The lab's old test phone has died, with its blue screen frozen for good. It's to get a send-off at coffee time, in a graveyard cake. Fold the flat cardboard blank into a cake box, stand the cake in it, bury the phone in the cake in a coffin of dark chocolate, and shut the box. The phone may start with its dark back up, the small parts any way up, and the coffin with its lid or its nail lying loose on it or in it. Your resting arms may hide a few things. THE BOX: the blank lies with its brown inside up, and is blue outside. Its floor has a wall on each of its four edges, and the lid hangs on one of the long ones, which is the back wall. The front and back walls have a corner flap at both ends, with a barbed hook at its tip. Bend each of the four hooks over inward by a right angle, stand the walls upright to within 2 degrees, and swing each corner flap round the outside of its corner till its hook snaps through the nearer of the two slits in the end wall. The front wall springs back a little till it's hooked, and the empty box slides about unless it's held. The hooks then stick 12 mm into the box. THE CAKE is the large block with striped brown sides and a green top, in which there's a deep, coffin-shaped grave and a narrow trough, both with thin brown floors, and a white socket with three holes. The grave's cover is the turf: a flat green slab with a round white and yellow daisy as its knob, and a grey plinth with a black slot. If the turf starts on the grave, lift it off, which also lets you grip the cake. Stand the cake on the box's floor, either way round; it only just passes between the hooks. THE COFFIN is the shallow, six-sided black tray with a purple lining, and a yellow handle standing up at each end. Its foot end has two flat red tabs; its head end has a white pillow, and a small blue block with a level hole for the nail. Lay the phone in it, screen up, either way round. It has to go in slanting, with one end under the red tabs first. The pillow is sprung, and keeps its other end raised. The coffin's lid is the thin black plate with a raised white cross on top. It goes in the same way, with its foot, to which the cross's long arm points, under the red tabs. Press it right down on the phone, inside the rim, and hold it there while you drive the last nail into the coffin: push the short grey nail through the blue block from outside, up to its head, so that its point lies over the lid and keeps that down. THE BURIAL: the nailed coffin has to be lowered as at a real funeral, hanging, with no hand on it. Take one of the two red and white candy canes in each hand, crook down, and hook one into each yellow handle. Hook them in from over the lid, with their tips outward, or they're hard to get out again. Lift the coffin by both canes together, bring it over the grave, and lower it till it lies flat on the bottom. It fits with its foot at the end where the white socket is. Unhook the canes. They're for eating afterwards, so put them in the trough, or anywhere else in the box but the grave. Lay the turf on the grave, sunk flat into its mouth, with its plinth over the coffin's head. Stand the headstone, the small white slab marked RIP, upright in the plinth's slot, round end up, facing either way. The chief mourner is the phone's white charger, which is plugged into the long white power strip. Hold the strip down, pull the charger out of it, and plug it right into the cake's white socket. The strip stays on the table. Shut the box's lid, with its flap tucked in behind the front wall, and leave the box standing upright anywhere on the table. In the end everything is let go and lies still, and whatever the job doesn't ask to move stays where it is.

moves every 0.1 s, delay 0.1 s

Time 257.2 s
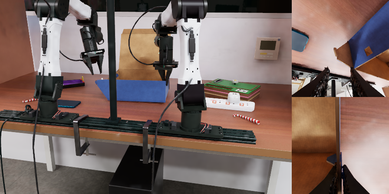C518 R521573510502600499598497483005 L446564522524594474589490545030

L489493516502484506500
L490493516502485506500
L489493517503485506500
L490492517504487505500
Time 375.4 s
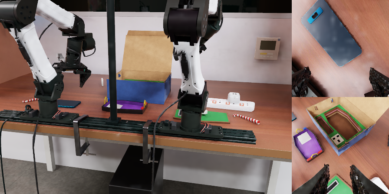C518 R531541493454567558578500562029 L421574500480598509574509566087

L474503506506472501500
L474504505505472501500
L475504504504473501500
L478504503504476502500
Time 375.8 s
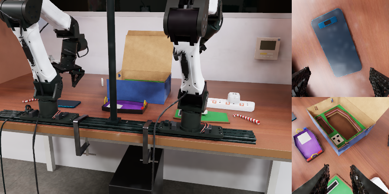C518 R531541493454567558578500562029 L414576503479597507552505585087

L481503502504480502500
L486501500503486502500
L487500500503488502500
L487500501503489502500
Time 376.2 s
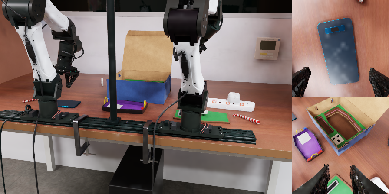C518 R531541493454567558578500562029 L410578504477597505536503593087

L486500501503488502500
L486501500503488502500
L486501500503488502500
L489500499502490502500
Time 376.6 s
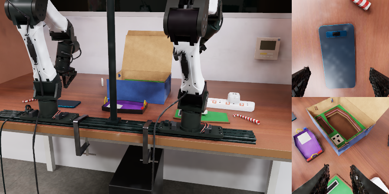C518 R531541493454567558578500562029 L407579505477597505526502596087

L491499498501493502500
L493497498502495502500
L493497499502497502500
L494496499502497502500
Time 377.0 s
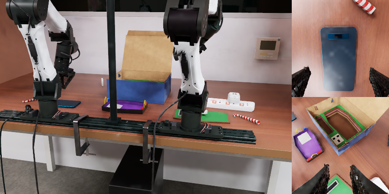C518 R531541493454567558578500562029 L406579505477597503521502598087

L494496499502497502500
L494496499502498502500
L494496499502498502500
L494496499502498502500
L494496499502498502500
L494496498502498502500
L494496499502498502500
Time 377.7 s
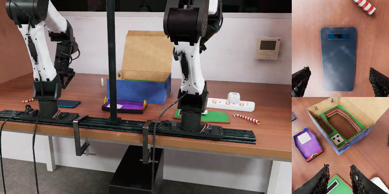C518 R531541493454567558578500562029 L406579505477597503521502598087

L495497499
L496497499
L496497499
L496496499
L496496499
L496496499
L496496499
L496496499
L497497499
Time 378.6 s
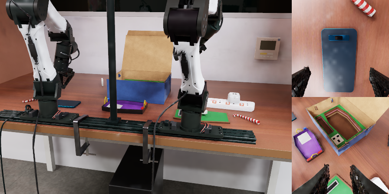C518 R531541493454567558578500562029 L405579505476597504520501598087

L498498499
hold
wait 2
L497508499
L496514498
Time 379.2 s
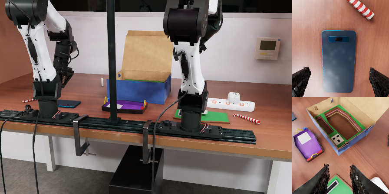C518 R531541493454567558578500562029 L405579505475597505519500598087

L496517498
L498511499
L498510499
L498510500
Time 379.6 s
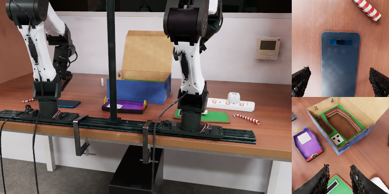C518 R531541493454567558578500562029 L404583505475597506517498599087

L498512499497502500500
L498512499497502500500
L498512499498502500500
L498511499
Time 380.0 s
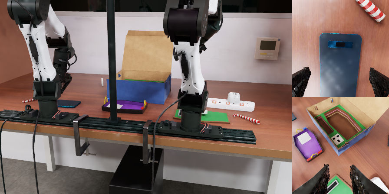C518 R531541493454567558578500562029 L403586505475597506516498599087

L499509499498502500500
L500506499497502500500
L500504500497502500500
L500503500498502500500
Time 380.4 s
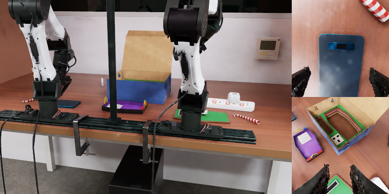C518 R531541493454567558578500562029 L403588505475597505516499599087

L500502501
hold
hold
hold
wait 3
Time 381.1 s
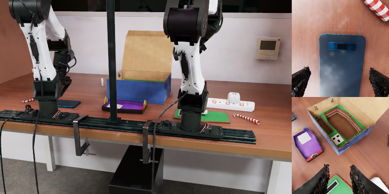C518 R531541493454567558578500562029 L402588504475597504517500599087

hold
hold
L500503501
L499506502
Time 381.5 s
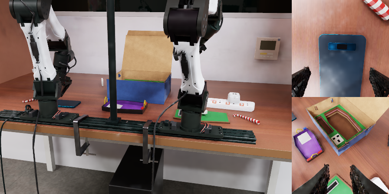C518 R531541493454567558578500562029 L402588505475597504518501598087

L498508500
L498510496
L498509495
L499509495
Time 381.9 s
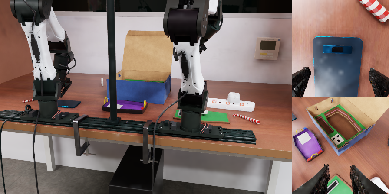C518 R531541493454567558578500562029 L402590506475597505517499598087

L498510496
L499509495
L500506495
L501503495
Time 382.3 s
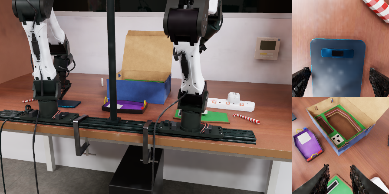C518 R531541493454567558578500562029 L401593506475597505517500598087

L500502496
L500502496
L501502496
L501502496
L501502496
L501502497
L501502496
L501502496
L501502496
L501502497
L501502496
L501502497
L501502497
L501501498
L501501498
L501501498
L501501498
L501501498
L501501498
L501501498
L501501498
L501501498
L501501498
L500501498
L500501498
L500501498
L501501498500500500460
L501501498500500500460
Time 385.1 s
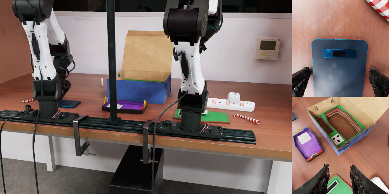C518 R531541493454567558578500562029 L401593505474597504517500598076

L501501499500500500460
L501501499500500500460
L500501499500500500460
hold
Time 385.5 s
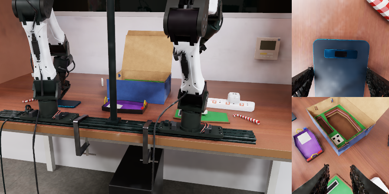C518 R531541493454567558578500562029 L401593505474597505517500598076

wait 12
R495497500504497499540 L500489499
R491493500508494499540 L500477499
R487490500512492498538 L501465502
R484490499513490499520 L501455515506500499490
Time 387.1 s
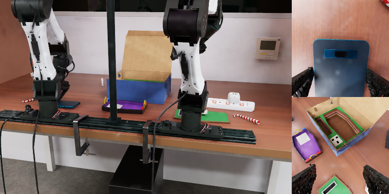C518 R531540494454565560577496563073 L401591500474597498518506598076

R482492498513489499510 L511450525511503494490
R482493498512489500500 L521452525512506489490
R485496497509491500500 L522462522510507489490
R485496497509491500500 L530466521510509485490
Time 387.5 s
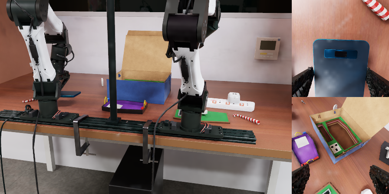C518 R528536494451558565572484568087 L404580502479598501519503598076

R484495497510490500500 L537466519510511481490
R486496497508491500500 L532469518510510484490
R486496496509491500500 L535467519511511482490
R485495497510490500500 L539466517510512480490
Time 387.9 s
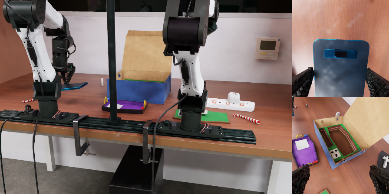C518 R525534495447551567566476571087 L413574504495600507528495596076

R486497496508492500500 L534468516510510483490
R485496497508491500500 L537466516511511481490
R485496497510491499500 L541463515510513479490
R487497497508492500500 L535466514509511482490
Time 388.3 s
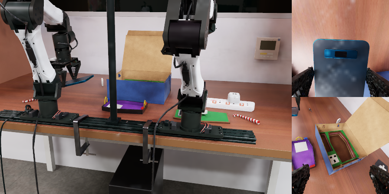C518 R522531495443545569561468572087 L420570505509599510534488593076

R486497496508492500500 L539463514510512480490
R485496497509491500500 L542462513510512478490
R487498496507492500500 L537464512510511481490
R487498496507492500500 L539462511510511480490
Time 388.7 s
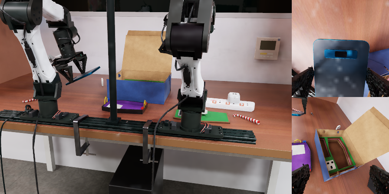C518 R519529495439539569556459572087 L430565507526596512539478589076

R486497496509491499500 L543459511511513478490
R487498496507492499500 L537461510510511480490
R487498496508491499500 L540459511510511478490
R486497497509491499500 L544456512511513477490
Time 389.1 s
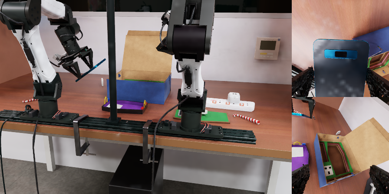C518 R516526495435533568550451571087 L440560507543590511543469585076

R488499496507492500500 L538459512511511480490
R487498495507492500500 L540458511510512478490
R486497496509491499500 L544457510510513476490
R488499496507492499500 L538460509509511479490
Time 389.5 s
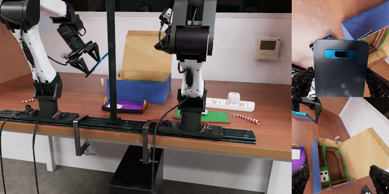C518 R514524496431527567545444569087 L448555509556582512545458579076

R488499496507492499500 L540457507508512477490
R487498496509492499500 L543454507508513475490
R488499496507493500500 L538457506507511478490
R488500495507492500500 L539454504506511477490
